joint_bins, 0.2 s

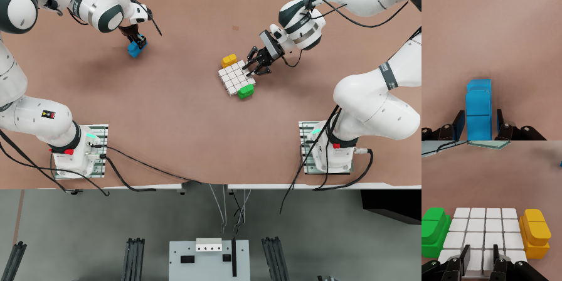R joints -37 45 57 -144 45 154 -145, 301 -195 39, -35 75 -56, 91 42 0, 35. L joints -10 20 -15 -136 12 154 2, 447 297 41, 0 0 -100, -61 -79 0, 47. Camera -289 -20 1163, 24 -1 -97, -2 -100 0

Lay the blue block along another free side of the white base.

128 128 128 128 128 128 128 99 128 128 128 128 129 128 127 19
